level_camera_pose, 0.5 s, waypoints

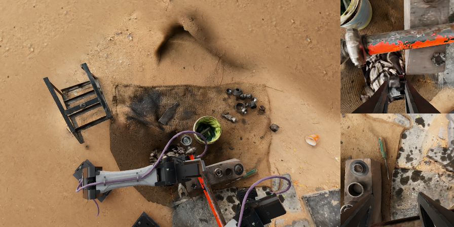R 320 834 -132, 38 92 11, 27 0 -96, 53. L 63 883 -11, 30 95 6, 26 -2 -97, 19. Camera 1100, 0 97 26, 100 0 0
R580708217538592511527500404053 L516721247530595506526498403019

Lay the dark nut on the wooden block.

R580708217538592511527500404052 L521724238529595509527500404016
